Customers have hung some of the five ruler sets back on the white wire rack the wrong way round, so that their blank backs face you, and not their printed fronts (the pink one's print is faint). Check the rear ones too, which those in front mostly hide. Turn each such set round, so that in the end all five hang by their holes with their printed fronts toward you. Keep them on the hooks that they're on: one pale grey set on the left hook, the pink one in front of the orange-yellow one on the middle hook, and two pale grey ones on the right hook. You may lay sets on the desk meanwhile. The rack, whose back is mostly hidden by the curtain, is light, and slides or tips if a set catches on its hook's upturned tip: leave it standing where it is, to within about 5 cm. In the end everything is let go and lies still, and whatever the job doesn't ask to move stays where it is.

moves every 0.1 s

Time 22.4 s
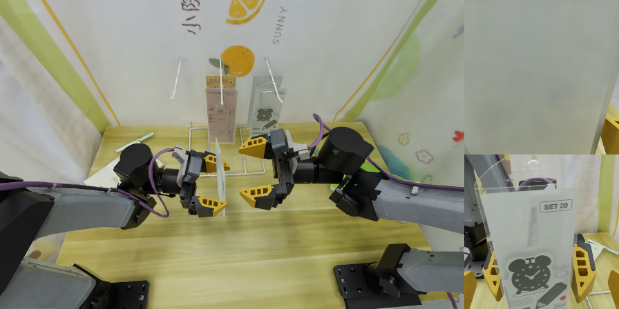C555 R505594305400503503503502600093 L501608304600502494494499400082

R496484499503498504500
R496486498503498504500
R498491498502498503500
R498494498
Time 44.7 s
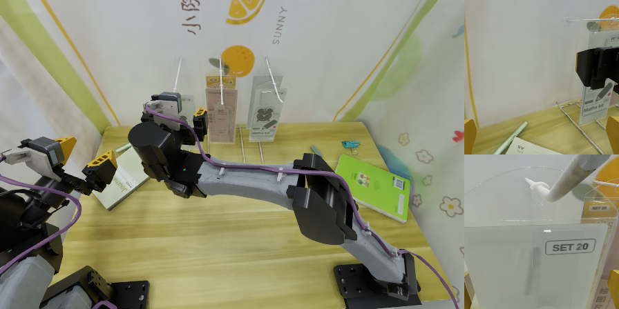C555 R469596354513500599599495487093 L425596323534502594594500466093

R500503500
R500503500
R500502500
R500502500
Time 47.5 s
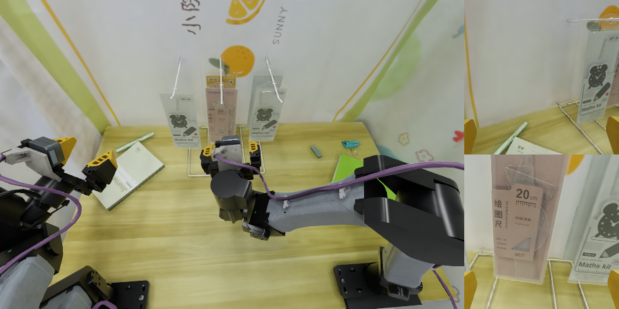C555 R503613337500504600599484501093 L425596323534502594594500466093

R541489499504494511500
R532486500504495511500
R530486501504494511500
R531486501505493512500
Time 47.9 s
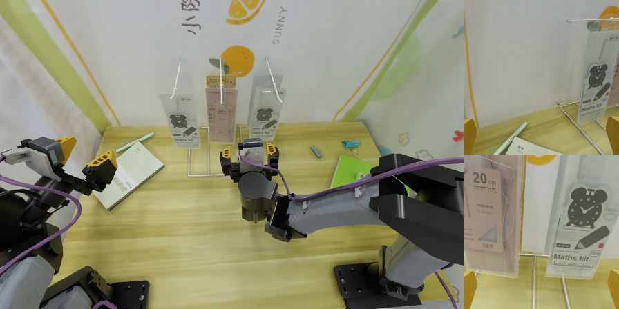C555 R514616338498505600599486502093 L425596323534502594594500466093

R539490501505493511500
R527486500505494511500
R520484508505494511500
R516482514505494511500
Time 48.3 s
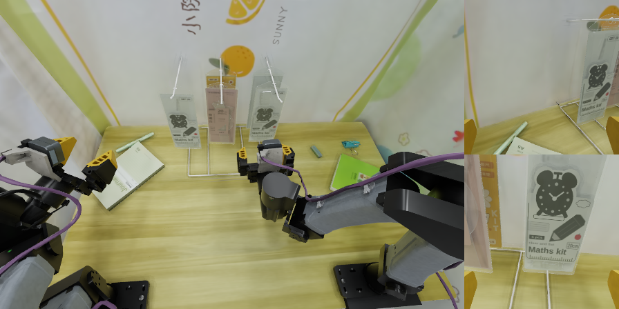C555 R524619340497505600599489503093 L425596323534502594594500466093

R519484518504494509500
R514484512504494508500
R503482509504493508500
R496480508505493508500
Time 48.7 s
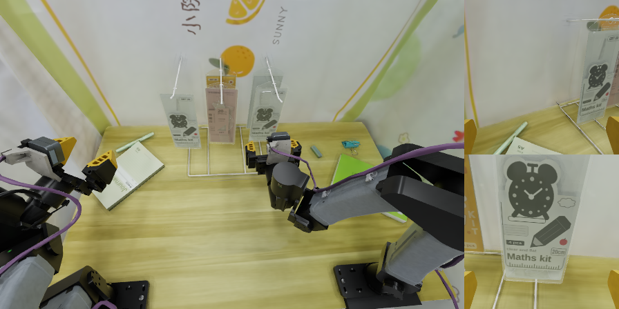C555 R529620346497506600599489504093 L425596323534502594594500466093

R495479509505494508500
R496479511505495507500
R493479510505495507500
R493481509504496506500
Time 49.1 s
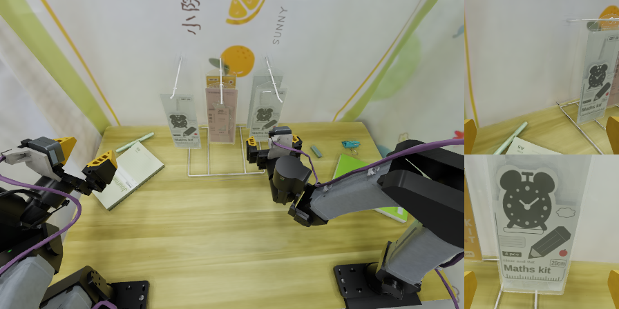C555 R530619350496505600600491505093 L425596323534502594594500466093

R493484508504496505500
R494487508503496504500
R494490508502496503500
R495492505502496503500
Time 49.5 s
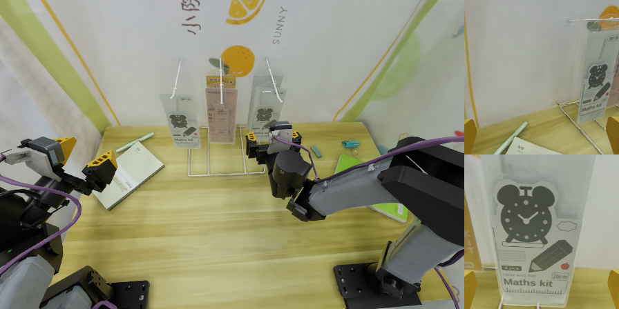C555 R529617353496504600600493505093 L425596323534502594594500466093

R494492502502496502500
R495493500502496502500
R495492499502496502500
R495492499502496502500
R495492500502497502500
R496492500502497503500
R496492500502497502500
R496492499502497502500
R496492499502497502500
R496492499502497503500
R496492499502497503500
R496492499502497502500
R496492499502497502500
R496492499502497502500
R496492499502497502500
R496492499502497502500
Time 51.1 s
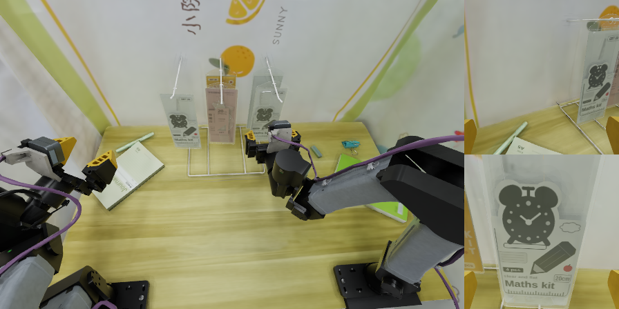C555 R529617353495504600600493506093 L425596323534502594594500466093

R496492499502497502500
R497492499502497502500
R498492500502498502500
R499492500502499502500
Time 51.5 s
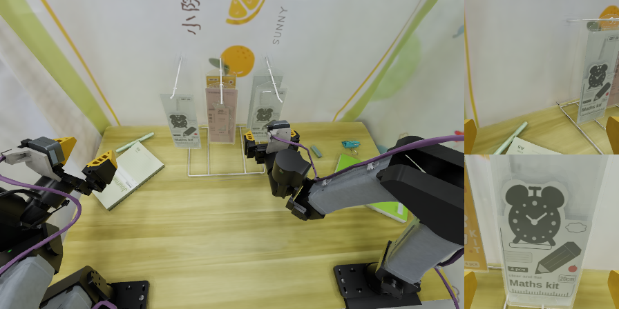C555 R528617353492504600599494508093 L425596323534502594594500466093

R500492500502499502500
R501492500502500502500
R501492500502500502500
R501492500502500502500
R500492506502501503500
R499492511503502503500
R498492516503503503500
R498496518502503503500
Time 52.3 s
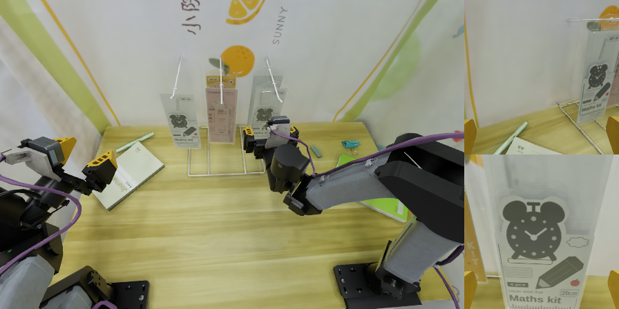C555 R527615356494502600600496506093 L425596323534502594594500466093

R499499512502502502500
R500499509
R499500508501501501500
R499498509
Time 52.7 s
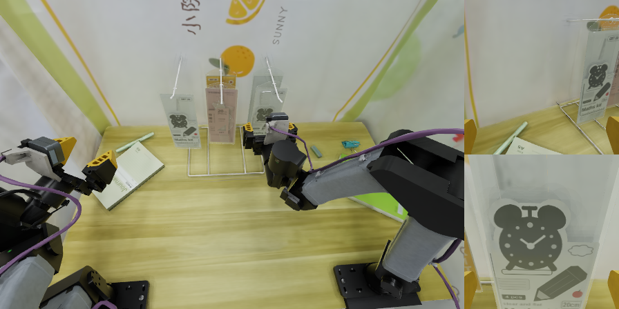C555 R527615359496502600600496504093 L425596323534502594594500466093

R498497510502502502500
R499500509
R499501509
R500500509501502501500
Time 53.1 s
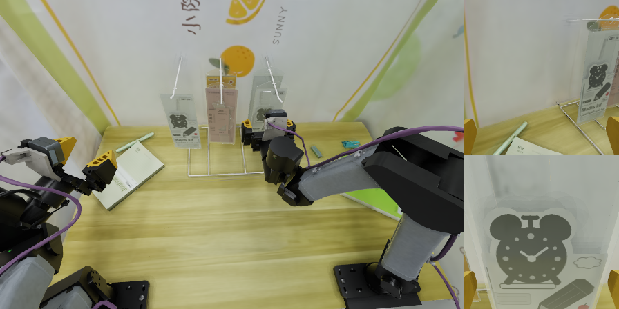C555 R527615362498501600600497502093 L425596323534502594594500466093

R500499509
R499500506
R500502503
R500502501
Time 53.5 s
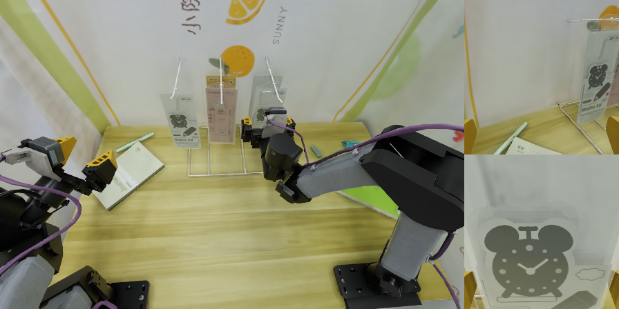C555 R527614364499500600600498501093 L425596323534502594594500466093

R500502501
R500502501
R500502501
R500502501
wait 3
R501498501
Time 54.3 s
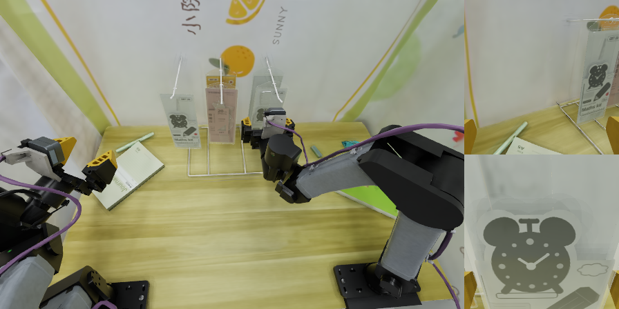C555 R527615364499501600600497501093 L425596323534502594594500466093

R501498501
R501498500
R500498500
hold
R499498500
R500498500
R500498500
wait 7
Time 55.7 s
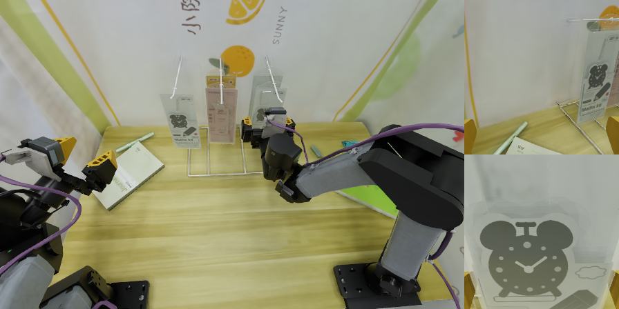C555 R527615364499500600600498501093 L425596323534502594594500466093

R500499499501500501474
R500499499501500500474
R500500499500500500483
R500500499500500500483
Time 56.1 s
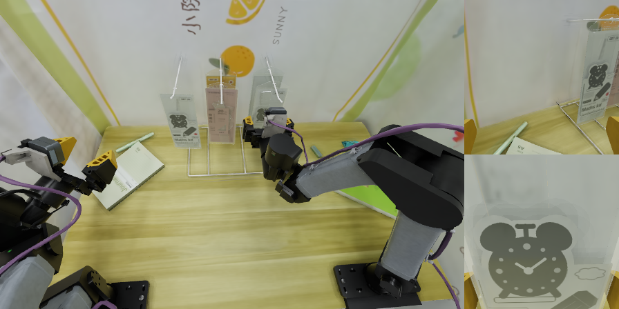C555 R527615364499500600600498501085 L425596323534502594594500466093

R500500499500500500483
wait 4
R500496493500499500490
R500492487501498501490
R501493480500497500490
R504494475500496499490
R503495474499496499490
R502494480500497499490
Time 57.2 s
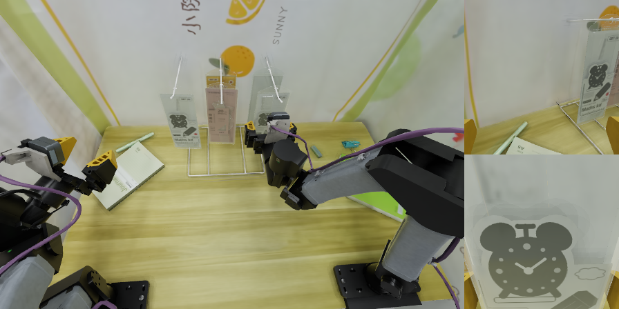C555 R528615359496501600600498504085 L425596323534502594594500466093

R502495484500497500490
R502495485
R503495484500497499490
R502495483499497499490
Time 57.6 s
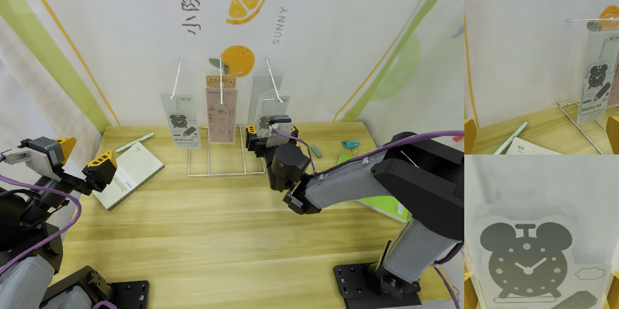C555 R528615356495501600600497505085 L425596323534502594594500466093

R502496483499497499490
R502496483499497499490
R501497486
R501497489
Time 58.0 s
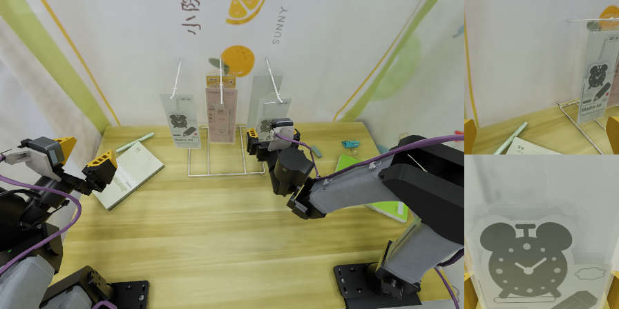C555 R529614354493501600600497507085 L425596323534502594594500466093

R501496492
R502497493
R502497493
R502497493
R502497493
R502496493
R501497494
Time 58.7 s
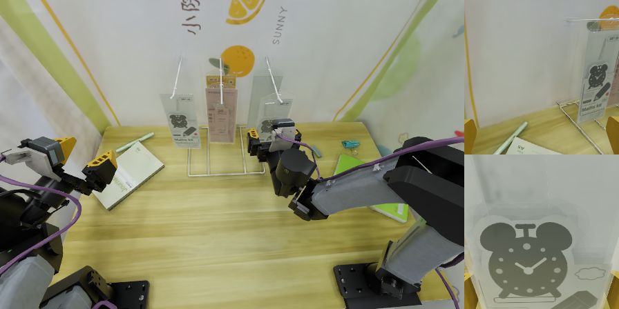C555 R529613352492501600600497508085 L425596323534502594594500466093

R500499496
R500501498
R500501498
R500501498
R500501498
R500501498
R500501498
R500501498
R500501498
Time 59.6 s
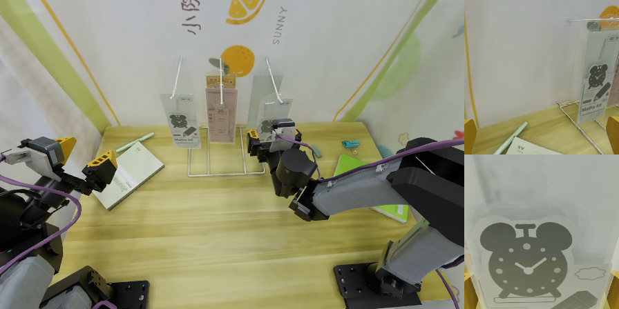C555 R529613352492501600600497508085 L425596323534502594594500466093

R500501498
hold
hold
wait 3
R502501496500499500490
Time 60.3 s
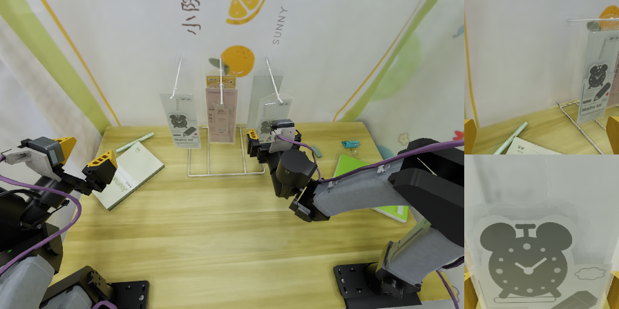C555 R529613351491502600600496509085 L425596323534502594594500466093

R504502491499498499490
R503499488
R500495488501497501490
R498493489501497502490
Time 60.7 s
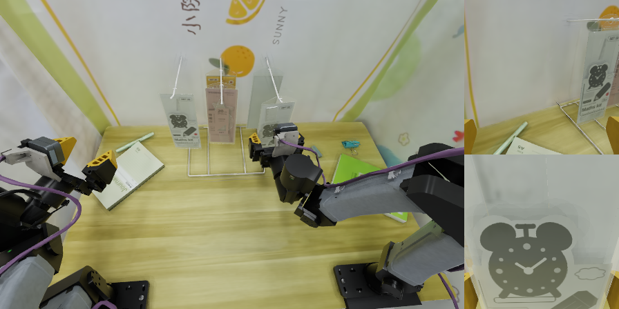C555 R529613348489502599599495511085 L425596323534502594594500466093

R499495489501497502490
R499493489501497502490
R499493489501497502490
R498493490502497502490
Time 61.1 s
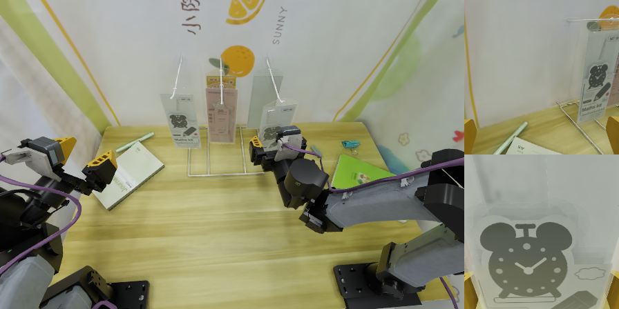C555 R529611344486502599599496514085 L425596323534502594594500466093

R498492490502498502490
R498493491501497502490
R499492491502498503490
R500493492501498503490
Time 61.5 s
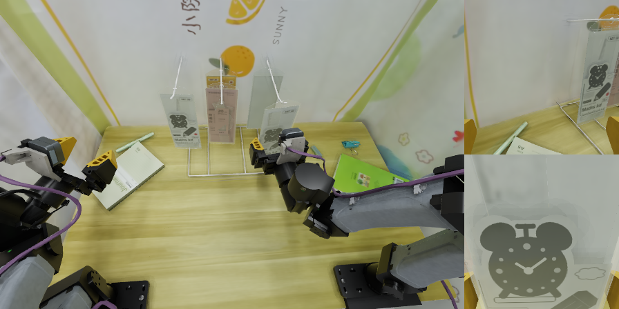C555 R529609341483500598598498517085 L425596323534502594594500466093

R499497492501498502490
R499496492501498502490
R499496492
R500496495
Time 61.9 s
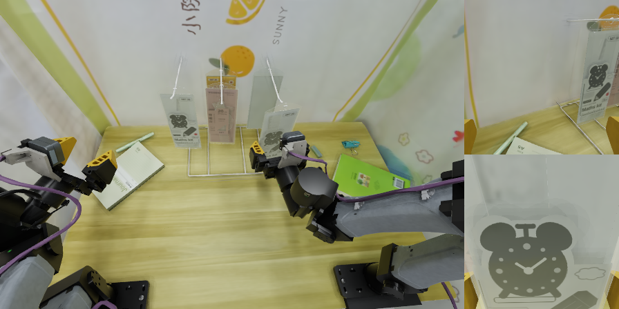C555 R528608338480500598598498520085 L425596323534502594594500466093

R501497498
R502499500
hold
R501499501
R501498501
R501498501
R501498501
R501498501
R501498501
R501499501
hold
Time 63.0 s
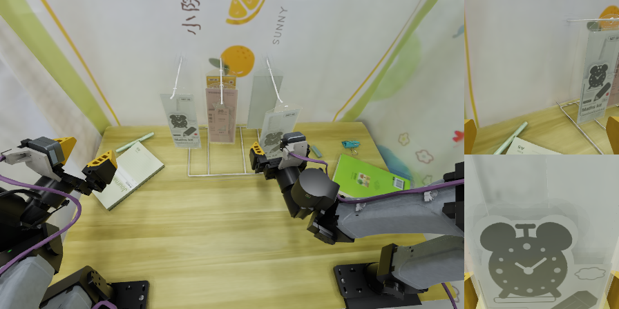C555 R528608337480500598598498520085 L425596323534502594594500466093

hold
hold
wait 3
R501505489494497497490
R502511478486495493490
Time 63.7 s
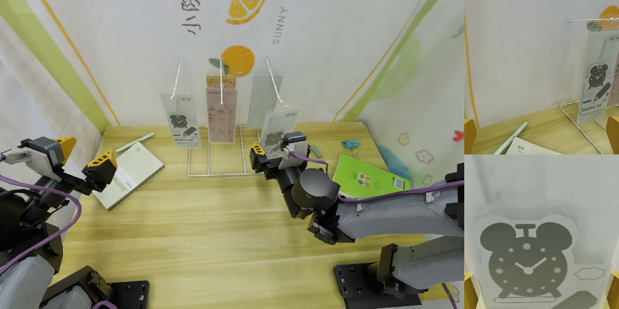C555 R528607336479501598598499521085 L425596323534502594594500466093

R504517469480493489490
R506526467475493485490
R508541469472493480490
R507547470470493477490
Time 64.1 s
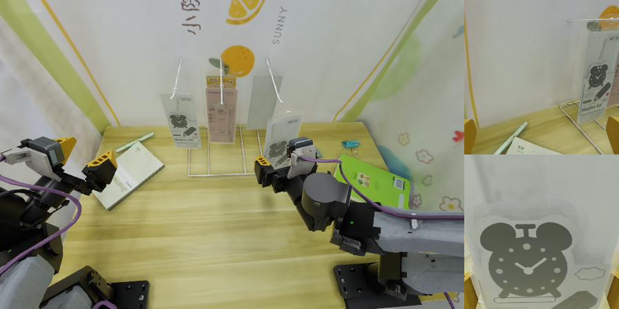C555 R530607328473516595596498527085 L425596323534502594594500466093

R506541471470492478490
R505536471470491480490
R508533470471491482490
R509532468471491482490
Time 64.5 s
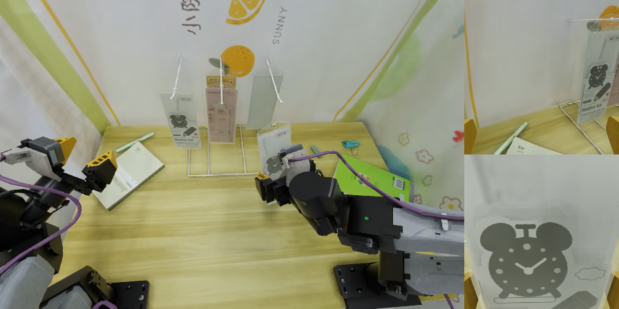C555 R530617320472546584592490537085 L425596323534502594594500466093

R510531466471491482490
R509527466471492483490
R510526466471492483490
R511527465470492482490
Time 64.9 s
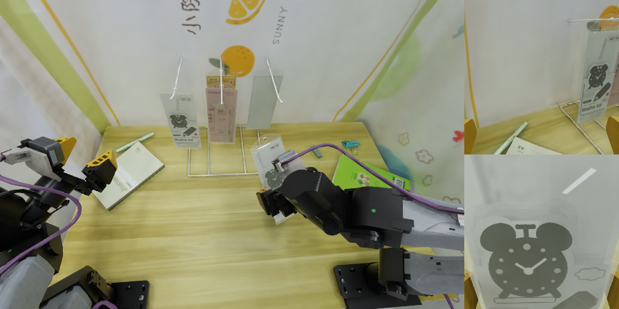C555 R531623312472568568588489547085 L425596323534502594594500466093

R513531464470492481490
R514531464470492481490
R515530464470492482490
R515528464470493482490
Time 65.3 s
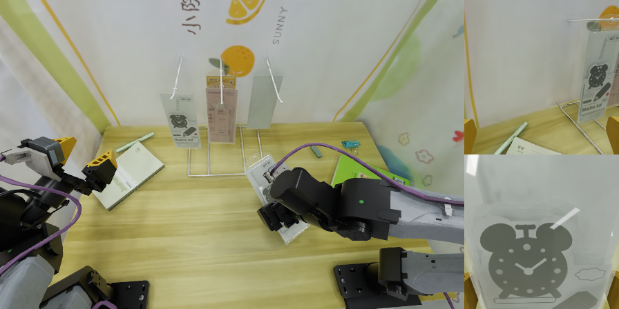C555 R532631303478586547582490557085 L425596323534502594594500466093

R516527465470493482490
R517526465471493482490
R517526465471492482490
R517524464471491482490
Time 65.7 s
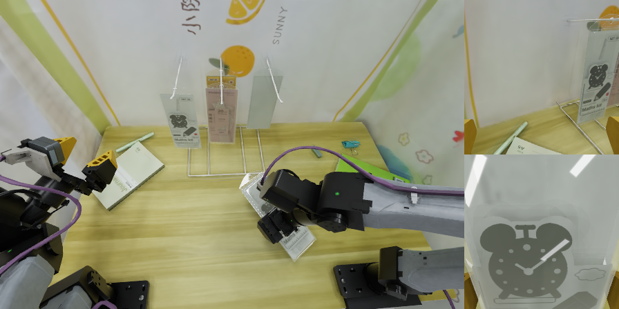C555 R533638296486595527578493563085 L425596323534502594594500466093

R516524469474492484490
R516522474479494487490
R515519478483496489490
R514513482487497491490
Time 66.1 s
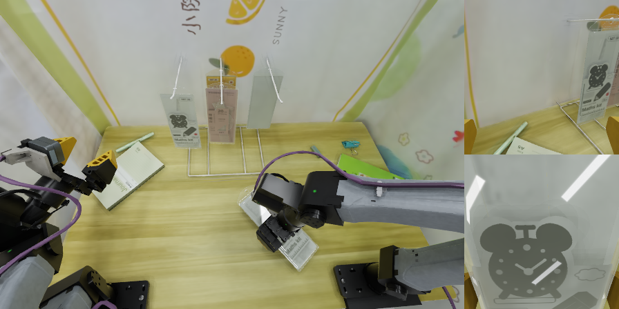C555 R533646291494599510573498568085 L425596323534502594594500466093

R514513486489498492490
R514512488491498493490
R514513490492498493490
R515515490493499493490
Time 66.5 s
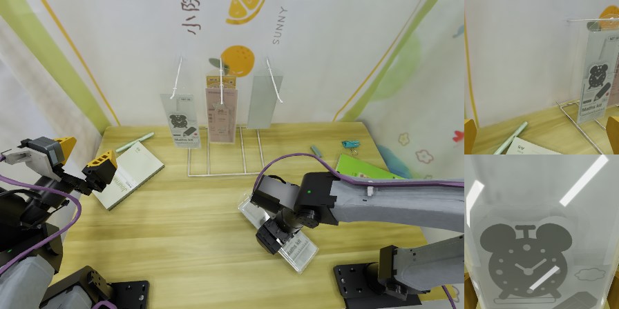C555 R533648290496600507572499569085 L425596323534502594594500466093

R515516491493499494490
R515516491493499494490
R514513491494499494490
R513510491494499494490
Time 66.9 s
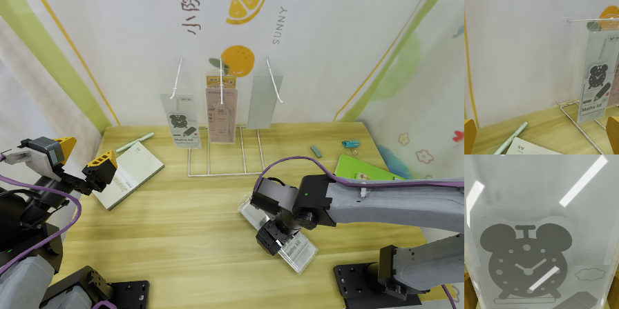C555 R534650289496600506572499569085 L425596323534502594594500466093

R513508491494500494490
R514507491494500494490
R515507491493500493490
R515507490493499493490
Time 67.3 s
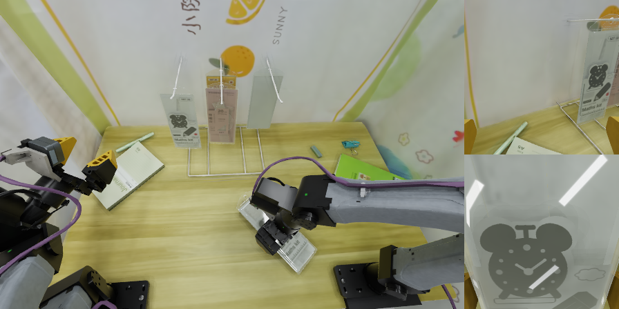C555 R534651290495600506572499569085 L425596323534502594594500466093

R515507490493499493490
R515507490493500493490
R515506490493500493490
R515506490493500493490
R515506491494500494490
R515506490494499494490
R515506490494499494490
R515506490493500493490
R514506491494500494490
R514505491494500494490
R514505491494499494490
R515506491493500493490
R515505491493500493490
R515505491493499493490
R514505491494499494490
R514505491494500494490
R514505491494500494490
R515505491493500493490
R515505491493500493490
R514505491494500494490
R514505491494500494514
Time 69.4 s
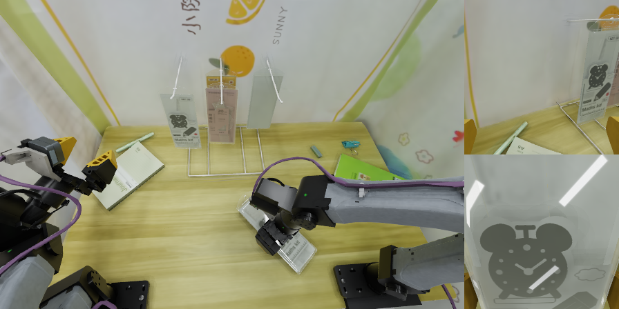C555 R534651290496600506572499569085 L425596323534502594594500466093

R514505491494500494510
R515505491494500494508
R515505491493500494500
R515505491493500493500
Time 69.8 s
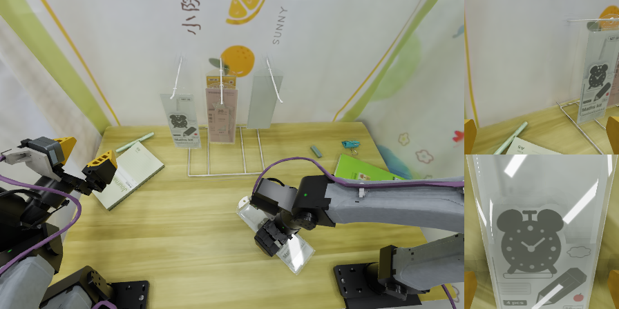C555 R534651290496600506572499569093 L425596323534502594594500466093

R515505490493500493500
R514505490494499494500
R514505491494499494500
R514505491494500494500
R515505490494500493500
R514505490494499493500
R515505490494499493500
R515505491494500494500
R515505491494500494500
R515505490494499493500
R515505490494499493500
R515505490494500493500
R515505491494500493500
R515505491494500493500
R514505491494499494500
R514505490494499494500
R515505490494499493500
R514505490494500493500
R515505491494500493500
R515505491494500494500
R514505491494500494500
R515505490494499493500
R515505490494499493500
R515505490494500493500
R515505491494500493500
R515505491494500494500
R515495491494499494500 L515502502500499500500
R515486491494499494500 L529505504500497500500
R514476491494499494500 L541510506498496500500
R513474492494500494500 L527512504497493499500
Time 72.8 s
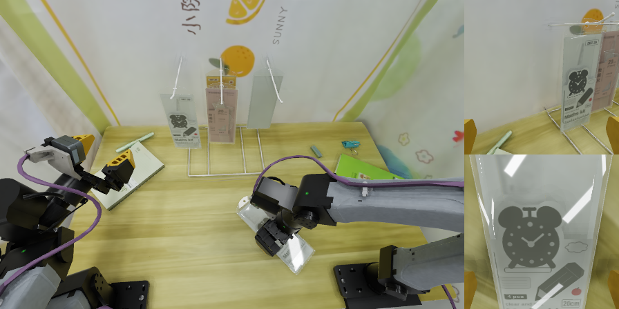C555 R533648290495600506572499569093 L438595323539499592592502461093

R517472496498499498500 L519516507496488499500
R524475498500499500500 L518519509496486499500
R530474500503499502500 L530519509496488500500
R531484498 L518513508498488500500
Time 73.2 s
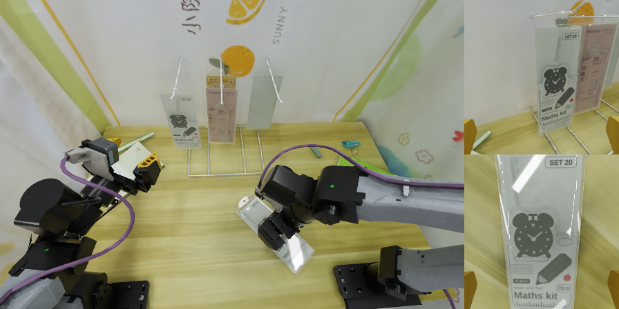C555 R533638292484598512572503569093 L451600325537504593593499463093

R533491498502498498500 L513507510501485500500
R534495501503498498500 L515502510503485500500
R535493504506498501500 L528499508505487500500
R528493504505498500500 L518495507506488499500
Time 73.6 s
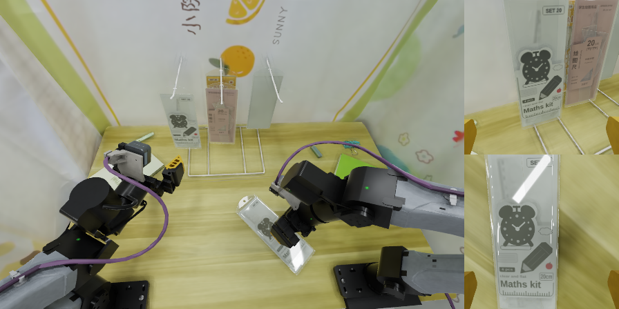C555 R540634294478596519572503569093 L461608327531511594595501468093

R524492505506498502500 L516487508508487497500
R522494506507498503500 L519479510510487495500
R524492508509498505500 L533479510510489495500
R518493506507498504500 L525478509510491494500
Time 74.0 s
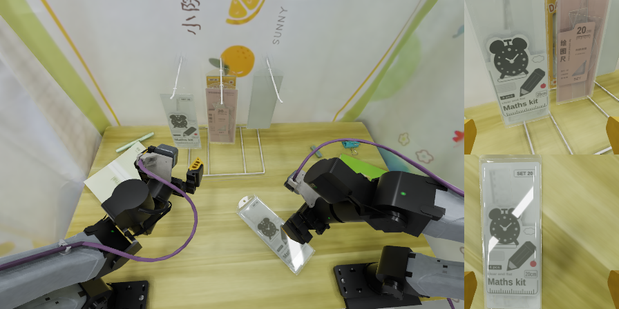C555 R545630296471592527572503569093 L471611328525512596596504474093

R516492508508497504500 L523478509510490493500
R516493508508497504500 L525479508509490493500
R519492509509497506500 L537484508507491494500
R514493506507497505500 L529486506506492495500
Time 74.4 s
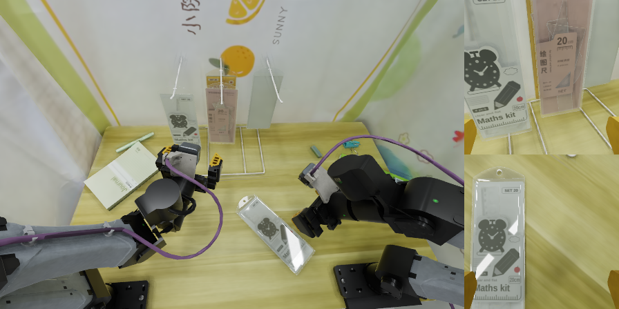C555 R549626301464585538573500568093 L482610331520508598598504480093

R512493505506496506500 L526488506505492495500
R510493504506494507500 L528492507505491495500
R513491505507495509500 L538496507504492496500
R508492502506494508500 L531497504503494497500
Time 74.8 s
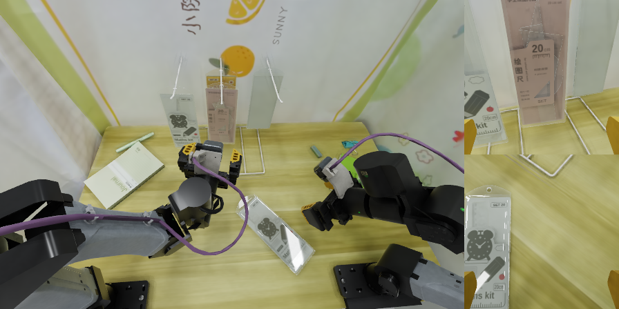C555 R554622304458578547574499567093 L493610333515506599599503485093

R505492502506493508500 L529497504503494497500
R505492503507492509500 L530497504503493497500
R507489505508493511500 L540501505502493498500
R504492502507492509500 L532502502501495499500
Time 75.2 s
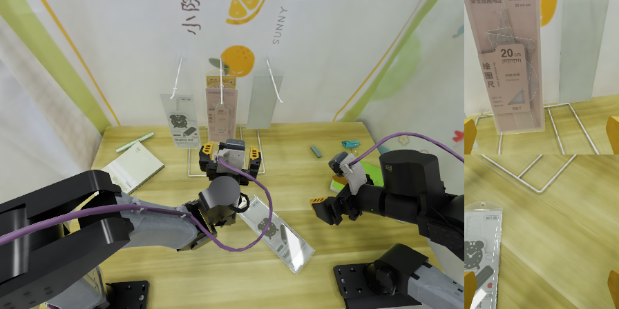C555 R559619308453569554575499566093 L505610335510503599599501490093

R501488501508490510500 L530503503501495499500
R501488502509490511500 L532507504500494500500
R504487504509491512500 L541511505499494501500
R500489501508491510500 L533511501499496503500
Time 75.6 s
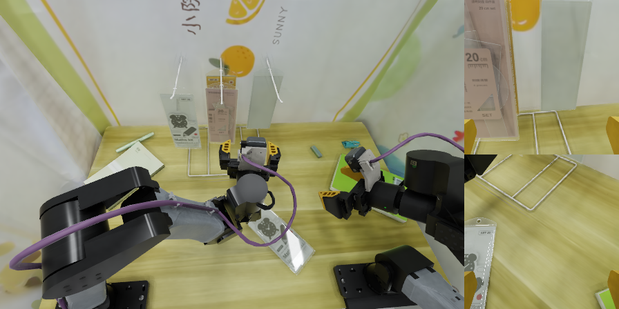C555 R563615311447559561575500566093 L516610337506501600600498494093

R498485501510489511500 L529513507498496504500
R499483503512489513500 L529514514497495505500
R503482505512490514500 L533515518497495505500
R504479506515490515500 L525516526497496507500
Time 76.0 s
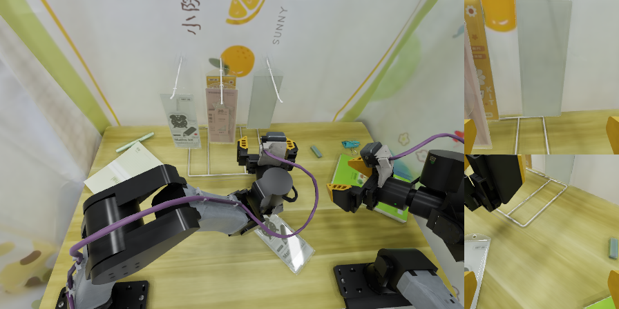C555 R567611315442546567575500566093 L526610342503500600600497497093

R502475506517488517500 L514518533496497508500
R500479504515488515500 L507517532496498508500
R500477504515488515500 L501515538496499507500
R500477504515488515500 L501514536496501507500
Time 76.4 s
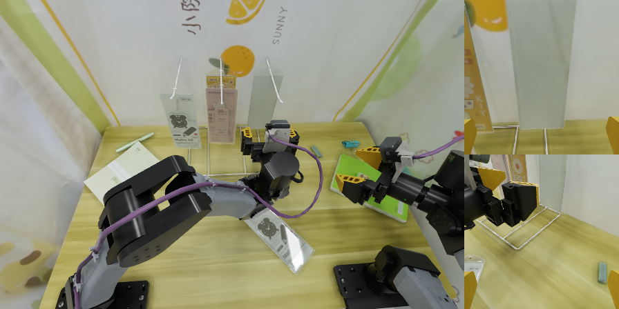C555 R571605319435528571574499568093 L527611352497502600600499503093

R502478504514490515500 L504514533495502507500
R499483500510491511500 L506515522496503506500
R498484499508491510500 L507516518496504506500
R499486499507492510500 L507516516496504506500
